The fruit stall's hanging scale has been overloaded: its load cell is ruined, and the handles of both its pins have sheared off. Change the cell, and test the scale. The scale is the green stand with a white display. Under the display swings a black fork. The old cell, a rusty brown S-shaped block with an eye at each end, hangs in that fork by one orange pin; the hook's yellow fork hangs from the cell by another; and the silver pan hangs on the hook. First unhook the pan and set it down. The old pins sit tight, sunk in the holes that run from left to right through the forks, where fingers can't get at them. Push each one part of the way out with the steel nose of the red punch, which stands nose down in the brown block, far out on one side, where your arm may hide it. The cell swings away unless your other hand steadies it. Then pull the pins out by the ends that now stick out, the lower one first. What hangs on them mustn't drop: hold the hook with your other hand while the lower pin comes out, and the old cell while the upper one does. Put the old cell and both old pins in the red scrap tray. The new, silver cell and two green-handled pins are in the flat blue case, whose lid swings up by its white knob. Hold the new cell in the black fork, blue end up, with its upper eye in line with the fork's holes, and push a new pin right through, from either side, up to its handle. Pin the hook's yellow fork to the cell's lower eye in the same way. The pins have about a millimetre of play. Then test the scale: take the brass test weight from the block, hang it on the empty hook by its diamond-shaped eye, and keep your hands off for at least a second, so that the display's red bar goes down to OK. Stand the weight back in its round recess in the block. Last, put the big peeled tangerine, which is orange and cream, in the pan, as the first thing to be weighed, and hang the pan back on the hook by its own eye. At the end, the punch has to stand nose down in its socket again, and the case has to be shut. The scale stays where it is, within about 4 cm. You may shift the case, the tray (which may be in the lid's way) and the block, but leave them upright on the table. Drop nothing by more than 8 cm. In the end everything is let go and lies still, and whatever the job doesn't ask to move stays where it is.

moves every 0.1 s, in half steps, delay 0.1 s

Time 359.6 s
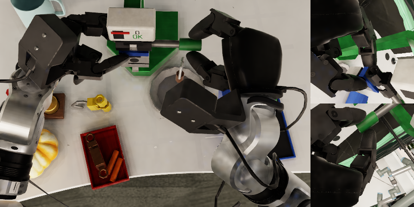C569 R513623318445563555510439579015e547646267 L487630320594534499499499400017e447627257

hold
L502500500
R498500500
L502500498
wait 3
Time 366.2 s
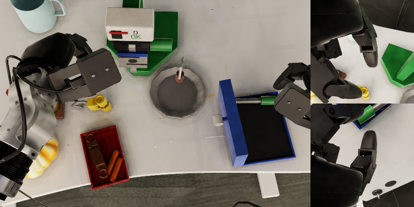C569 R562683320448585512504488599024e571645252 L470656319529596500498500400039e444621258

R508498499 L477554503503496547500
R508494501 L475560504503496547500
R508494501 L477562505502496539500
R508492501 L477558505504496529500
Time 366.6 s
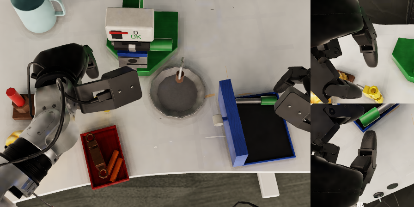C569 R562683320448585512504488599024e571645253 L469666319506600500498500400039e447623260

R506494501 L477550505503496521500
R504496501 L479538503502496514500
R504498501 L484530502500496510500
L486526502501498506500
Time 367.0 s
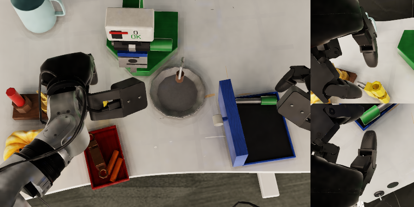C569 R562682320447584513504488599024e572645253 L467672319499600501499501400039e450626261

L488524502
L488522502
L488520500
L488520500
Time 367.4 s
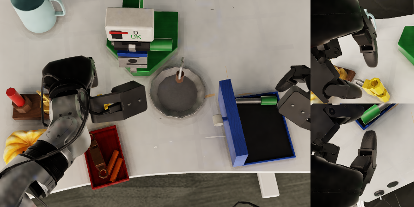C569 R562682320447584513504487599024e572645253 L467676320499600501498501400039e451628261

L488520500
L490516500
L490510500
L490506498
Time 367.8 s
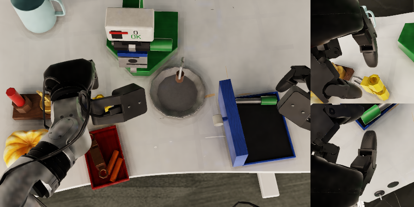C569 R563682320447584513504488599024e572645253 L467678320499600501498501400039e452629261

L490504498
L490504498
L490504500
L490502500
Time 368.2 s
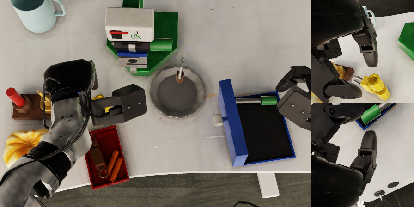C569 R563682320447584513504488599024e572645253 L467678320498600501499501400039e452629261

L494502499
hold
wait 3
R491514503 L498516500
R483528505 L498534500500498498500
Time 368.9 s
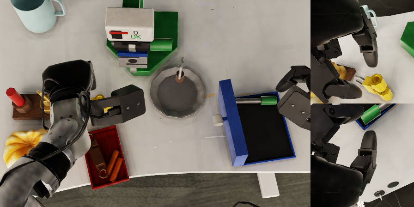C569 R563683320447584513505487599024e571645253 L466679320497600502499502400039e453630261

R475542504498500498500 L498548500
R471548504 L498550502
R480534501496498497474 L498532502500498498460
R488520498496498497474 L496516499498498500460
